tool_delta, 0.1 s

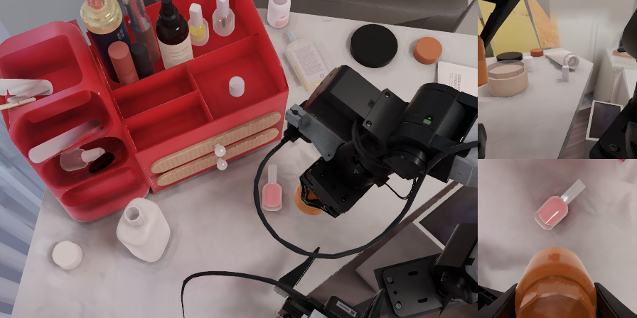R 110 707 223, -32 95 2, 68 21 70, 50. L 144 756 109, 55 2 84, 84 1 -55, 98. Camera 829, 0 94 35, 100 0 0

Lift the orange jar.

R476517489517501487458 L500500500
